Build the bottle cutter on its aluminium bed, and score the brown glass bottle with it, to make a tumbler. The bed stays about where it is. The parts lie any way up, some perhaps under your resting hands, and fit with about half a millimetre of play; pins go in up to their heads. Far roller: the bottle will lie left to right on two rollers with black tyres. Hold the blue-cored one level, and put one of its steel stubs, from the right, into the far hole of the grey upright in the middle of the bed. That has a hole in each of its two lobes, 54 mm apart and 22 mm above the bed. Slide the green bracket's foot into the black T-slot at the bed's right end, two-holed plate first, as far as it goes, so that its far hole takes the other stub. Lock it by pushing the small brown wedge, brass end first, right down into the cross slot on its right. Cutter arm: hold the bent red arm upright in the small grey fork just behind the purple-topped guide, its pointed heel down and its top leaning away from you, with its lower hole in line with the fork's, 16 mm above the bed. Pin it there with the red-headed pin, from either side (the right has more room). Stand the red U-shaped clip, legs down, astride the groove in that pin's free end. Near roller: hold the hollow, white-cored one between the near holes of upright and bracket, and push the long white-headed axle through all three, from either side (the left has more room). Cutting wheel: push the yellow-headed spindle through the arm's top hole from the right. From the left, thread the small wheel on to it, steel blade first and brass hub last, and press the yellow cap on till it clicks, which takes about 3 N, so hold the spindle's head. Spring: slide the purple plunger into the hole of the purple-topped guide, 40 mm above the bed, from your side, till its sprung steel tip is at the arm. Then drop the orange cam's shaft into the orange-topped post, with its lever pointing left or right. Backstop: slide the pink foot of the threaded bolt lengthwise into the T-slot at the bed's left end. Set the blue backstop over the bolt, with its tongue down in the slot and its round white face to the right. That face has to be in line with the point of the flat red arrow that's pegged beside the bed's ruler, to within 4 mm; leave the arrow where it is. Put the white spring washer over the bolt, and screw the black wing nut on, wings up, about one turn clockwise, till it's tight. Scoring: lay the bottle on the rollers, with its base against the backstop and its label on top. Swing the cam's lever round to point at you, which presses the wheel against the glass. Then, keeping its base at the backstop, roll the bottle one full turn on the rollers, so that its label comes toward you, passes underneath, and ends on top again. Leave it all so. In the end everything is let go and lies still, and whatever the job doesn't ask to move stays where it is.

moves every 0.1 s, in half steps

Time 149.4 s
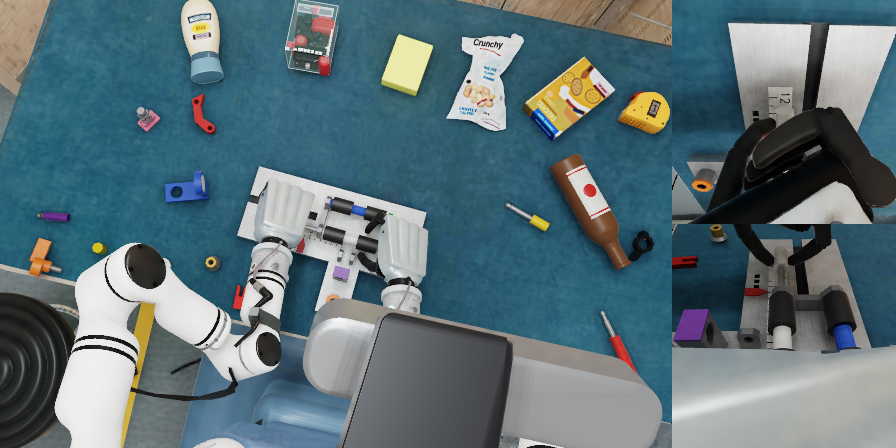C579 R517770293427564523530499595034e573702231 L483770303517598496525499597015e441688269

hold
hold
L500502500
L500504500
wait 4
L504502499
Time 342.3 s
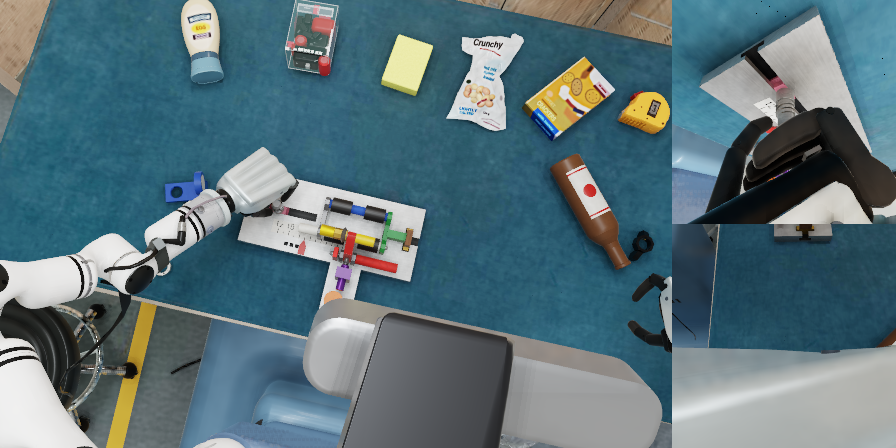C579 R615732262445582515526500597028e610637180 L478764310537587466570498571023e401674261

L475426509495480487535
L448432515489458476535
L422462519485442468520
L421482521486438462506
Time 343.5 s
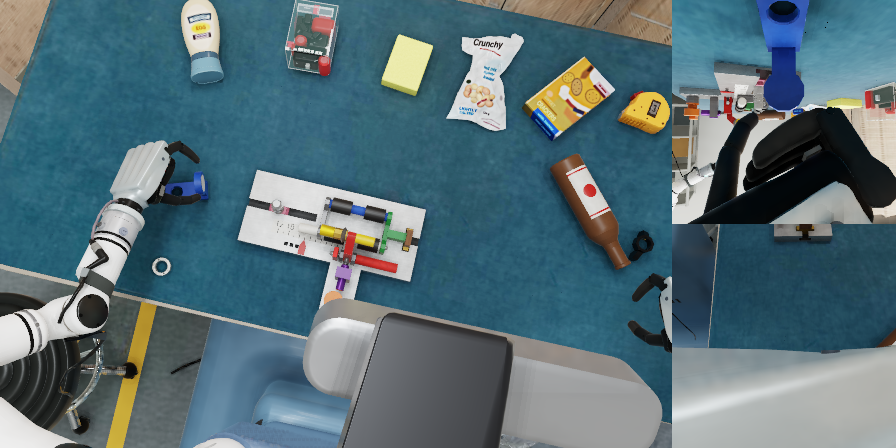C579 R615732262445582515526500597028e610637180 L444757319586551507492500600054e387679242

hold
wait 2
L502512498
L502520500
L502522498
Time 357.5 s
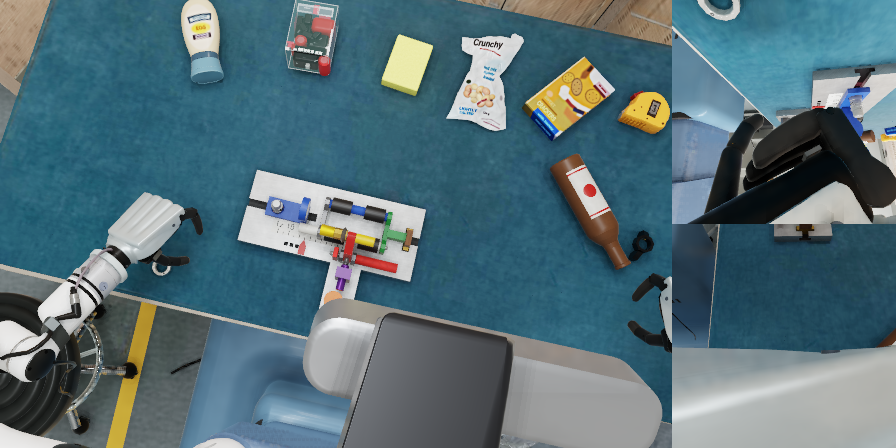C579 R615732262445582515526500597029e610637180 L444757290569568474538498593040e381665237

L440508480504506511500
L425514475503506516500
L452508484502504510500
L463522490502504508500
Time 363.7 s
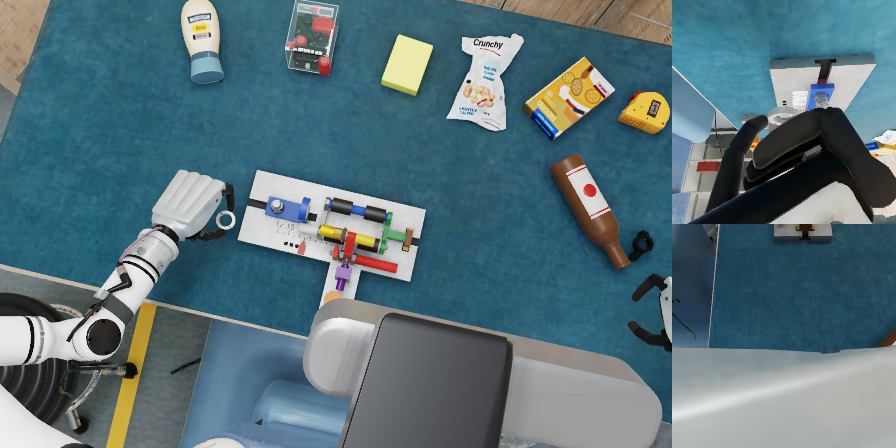C579 R615732262445582515526500597029e610637180 L460756301562577483528498596030e390671250

L572498530499494496490
L564500529
L555502525500496500490
L542500522
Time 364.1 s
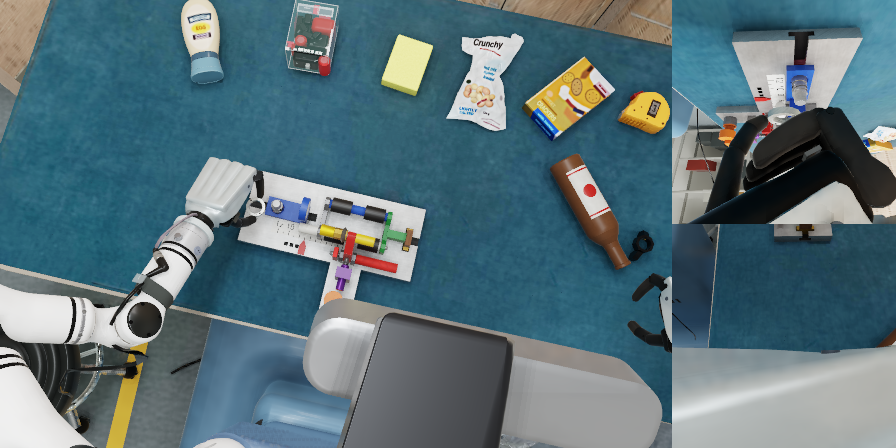C579 R615732262445582515526500597029e610637180 L472756307563576485525498597030e398676258

L536500517500496498490
L523500511
L516508507
L511514506
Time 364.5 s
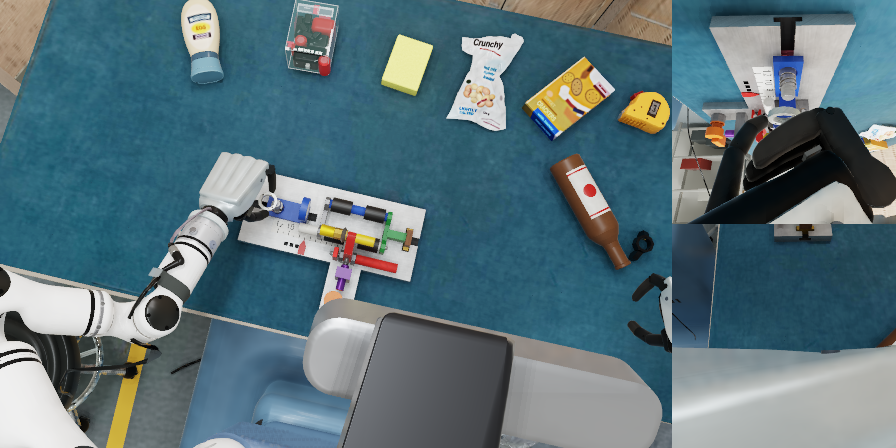C579 R615732262445582515526500597029e610637180 L476757309563576486524498597030e402678261

L511514504
L511512502
L509510502
L506510499
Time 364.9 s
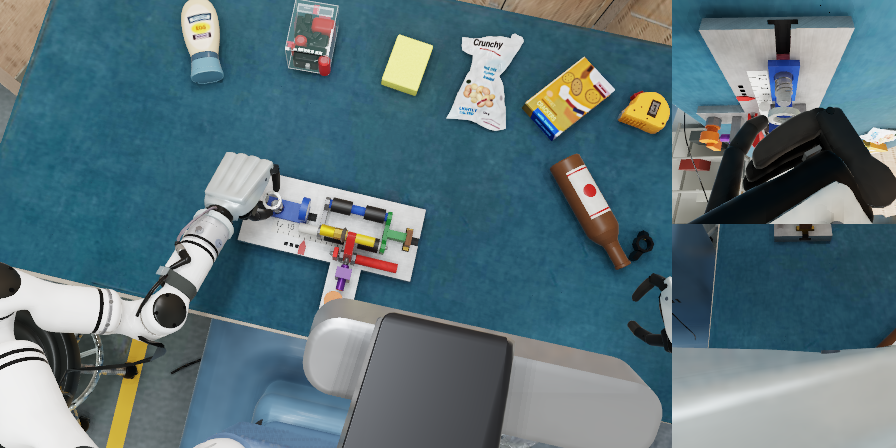C579 R615732262445582515526500597029e610637180 L478759310564576486523498597030e404680261

L504510499
L502510498
L502510498
L502506498
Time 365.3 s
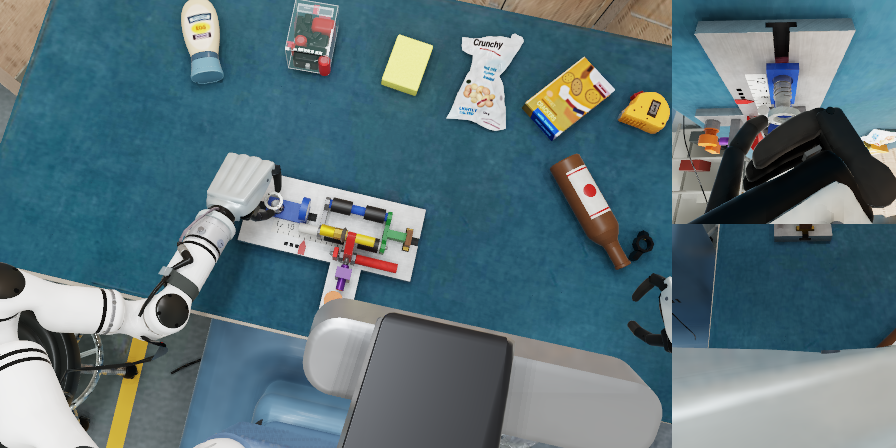C579 R615732262445582515526500597029e610637180 L478760310564576486524498597030e405681261

L502504498
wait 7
L500502498
L500504498
L500508500
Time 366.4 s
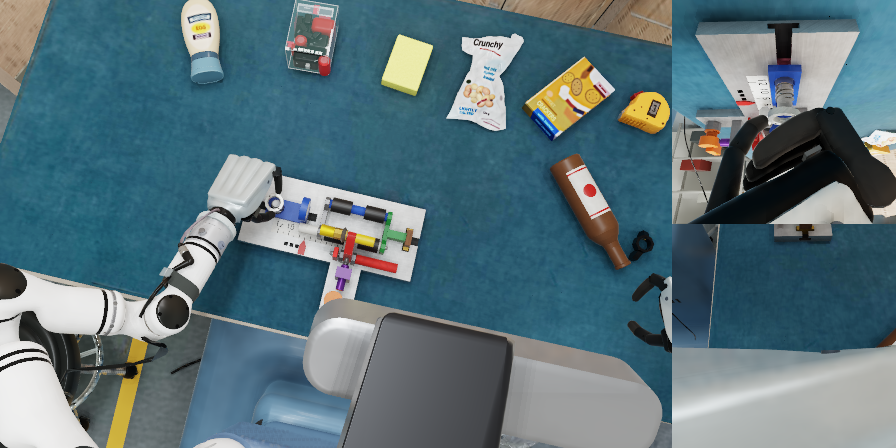C579 R615732262445582515526500597029e610637180 L478761310564576486524498597030e405682261

L498510500
L500512500
L500512500
L500512500
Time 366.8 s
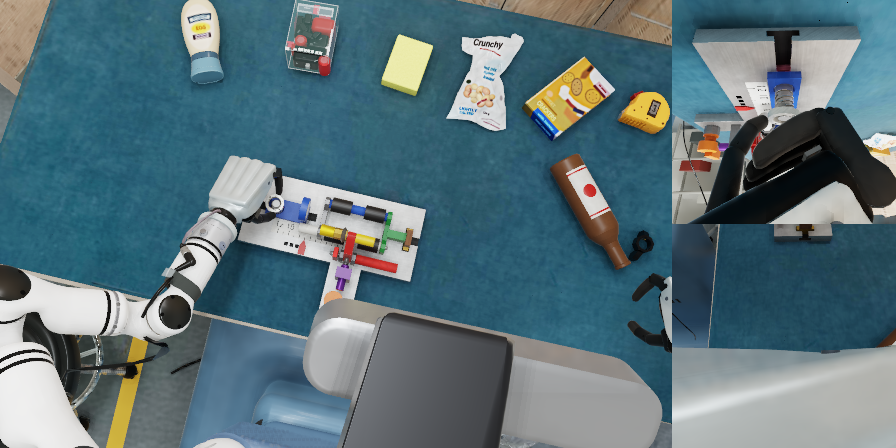C579 R615732262445582515526500597029e610637180 L478764310564576486524498597030e405684260

L500512500
L500512500
L500512500
L498514498
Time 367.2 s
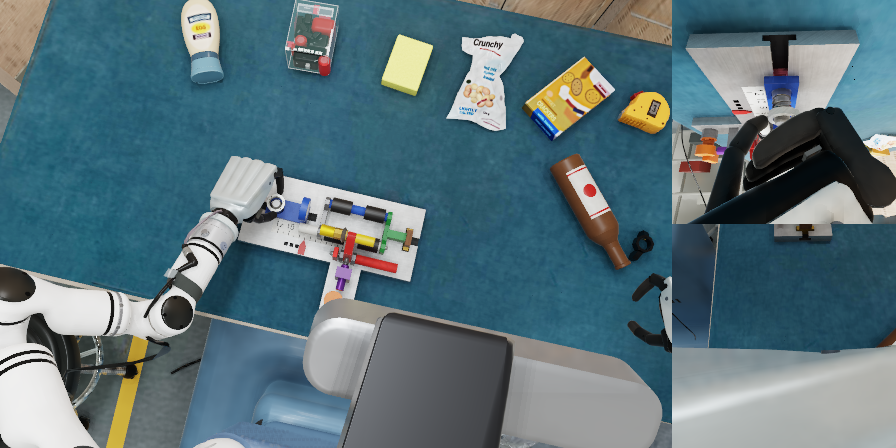C579 R615732262445582515526500597029e610637180 L479765310564576487524497597030e406685260

L500500500500500500490
L500500500
L500500498
L500498498
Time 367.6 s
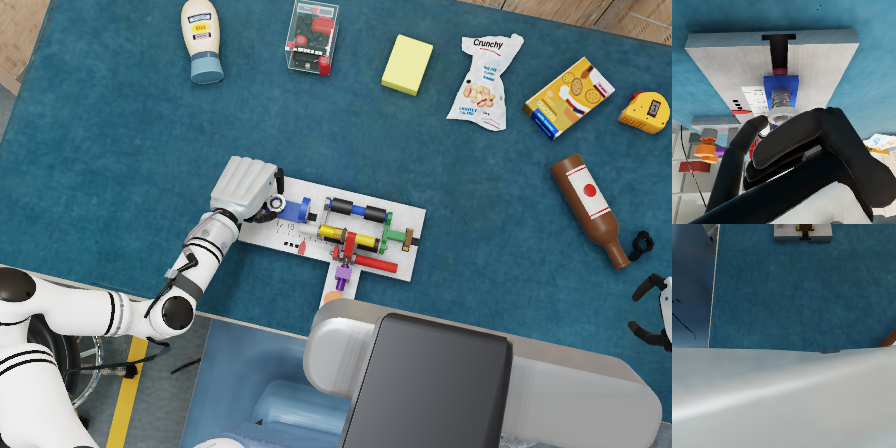C579 R615732262445582515526500597029e610637180 L479765310564576487524497597030e406685260

hold
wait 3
L500498500
L498496498500500502490
hold
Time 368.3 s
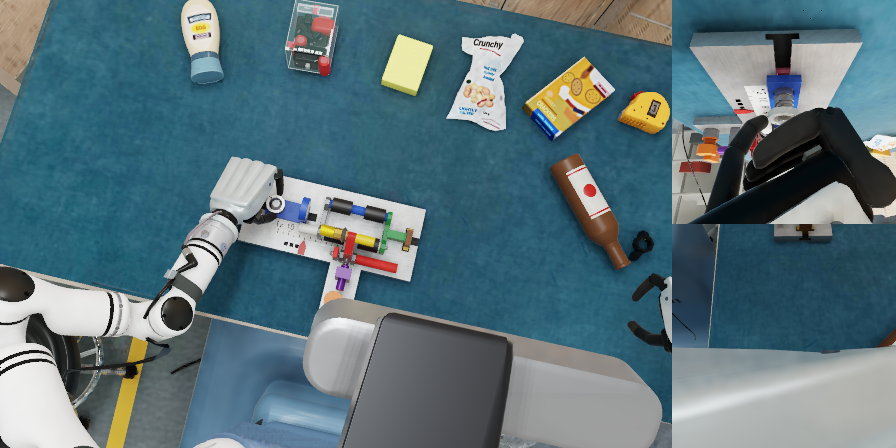C579 R615732262445582515526500597029e610637180 L478764310563576486524497597030e406685260

hold
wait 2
L500504500
L500508500
L500510500
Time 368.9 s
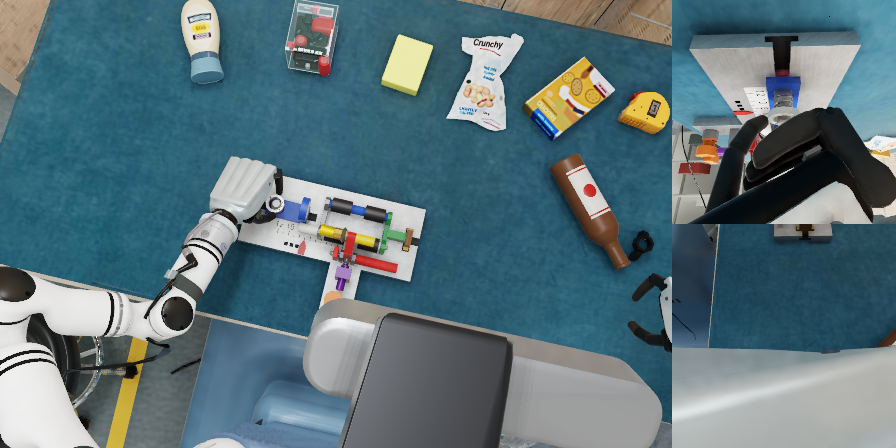C579 R615732262445582515526500597029e610637180 L478765310563576487524497597030e406685260

L502512498
L500500500
L500500500500500500490
hold
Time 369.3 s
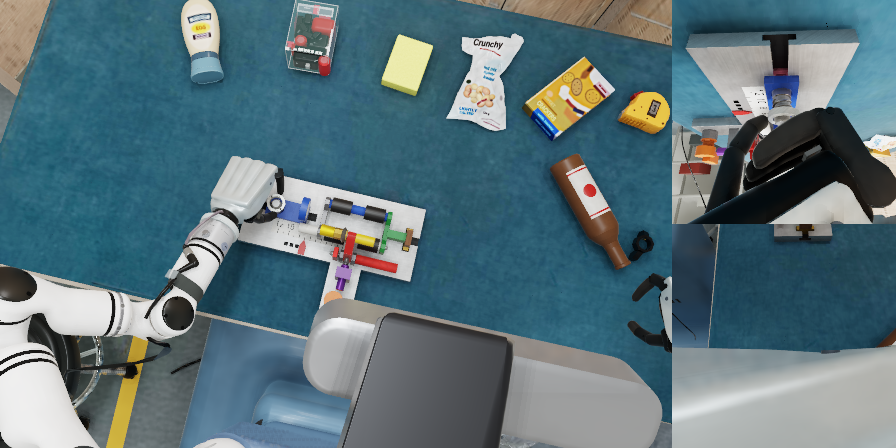C579 R615732262445582515526500597029e610637180 L479765310563576487524496597030e406685260

hold
hold
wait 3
L497500497
L495500495
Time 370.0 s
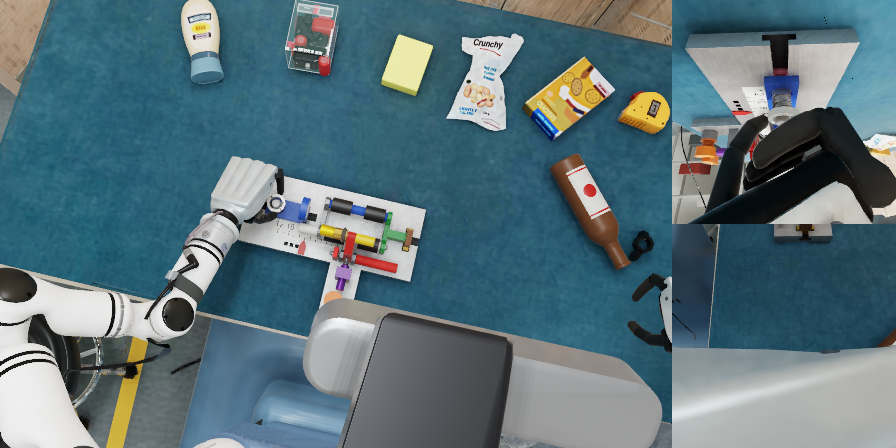C579 R615732262445582515526500597029e610637180 L479765310564576487524496597030e406686260

L497502495
hold
hold
hold
L500504500
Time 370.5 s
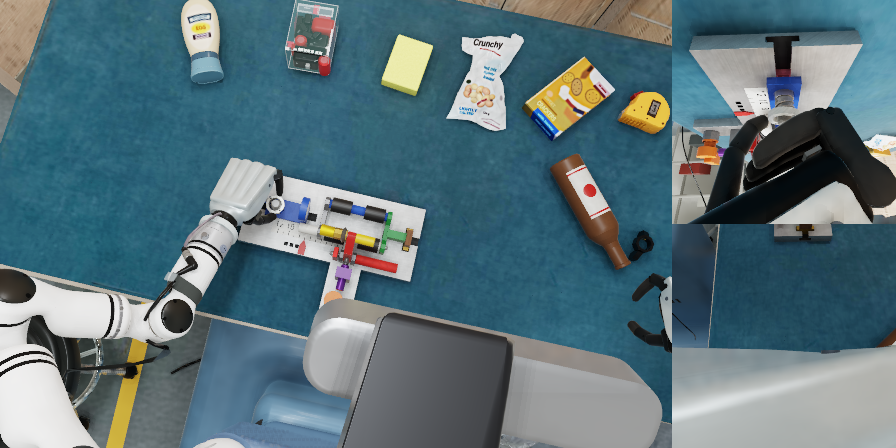C579 R615732262445582515526500597029e610637180 L478765310564576487524496597030e406686259

L500508500
L500510500
L500510500
L500510498
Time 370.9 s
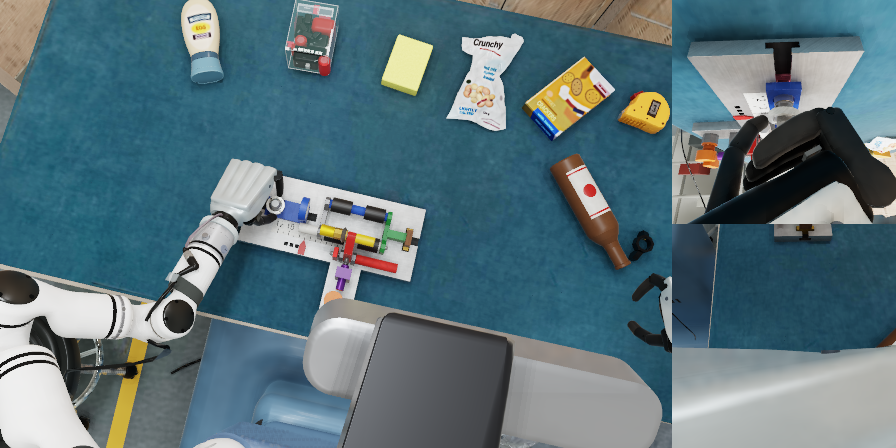C579 R615732262445582515526500597029e610637180 L478767310564576487524496597030e406687259

L500510498
L500510500
L500510500
L502512500
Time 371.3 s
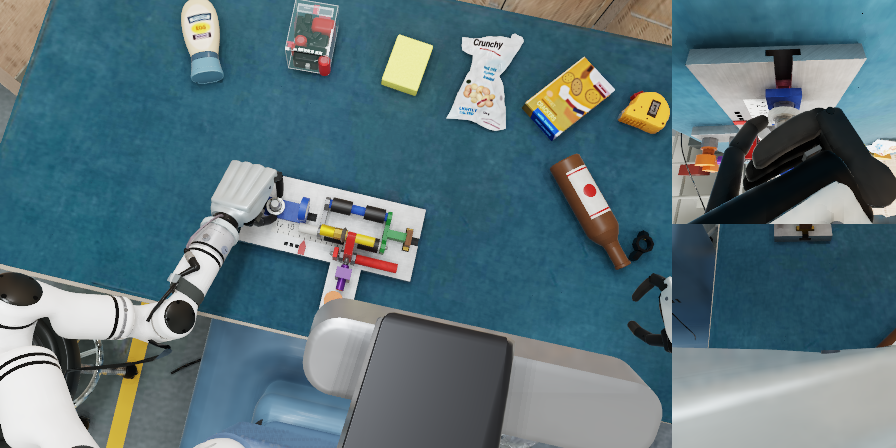C579 R615732262445582515526500597029e610637180 L478769310564576487524496597030e406688258

L502512498
L502506498
hold
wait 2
L500500500500500500520
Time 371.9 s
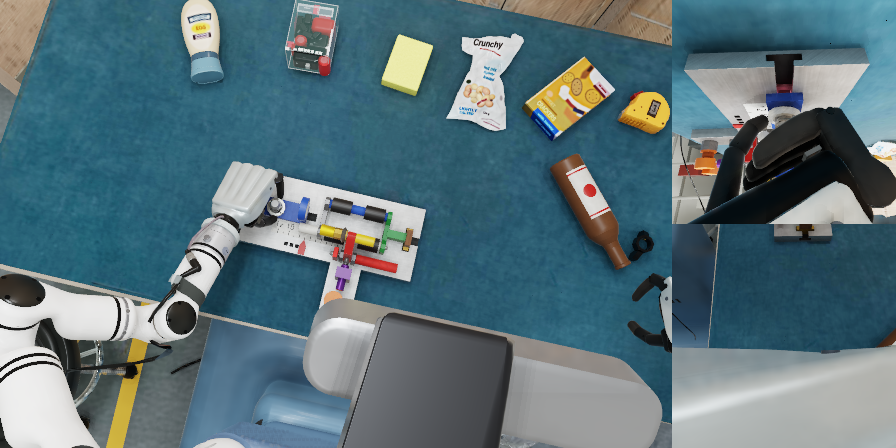C579 R615732262445582515526500597029e610637180 L478770310564576487524496597030e407689258

L500500500500500500520
L500500500500500500516
L500500500500500500506
L500500500500500500505
